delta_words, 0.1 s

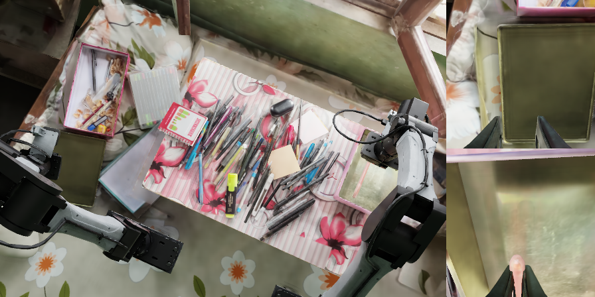R 402 1071 189, -3 100 -5, 89 0 -45, 9. L -493 1106 195, -17 92 36, 96 24 -16, 27. Camera 1126, 0 98 20, 100 0 0

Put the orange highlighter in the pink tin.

R right 2 down 26 away 9 tipaway 2 ccw 1 tipright 1 close 9 L right 0 tipaway 0 open 1
